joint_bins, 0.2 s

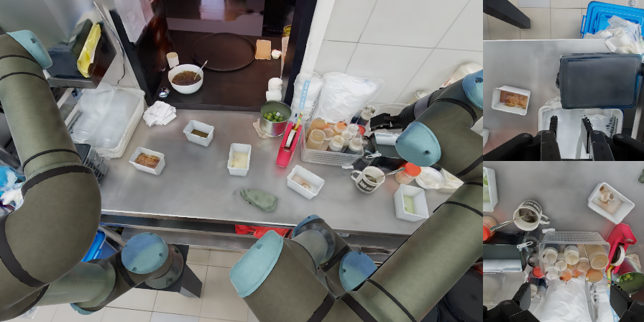R joints 44 -127 110 -94 -71 -40, 369 -371 417, 47 0 -88, 2 100 1, 87. L joints 128 -97 87 -88 -97 39, 303 681 403, 17 0 -99, 0 100 0, 30. Camera -141 31 957, 55 3 -84, 9 -100 2

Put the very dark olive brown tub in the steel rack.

128 128 128 128 128 128 255 128 128 128 128 128 128 88
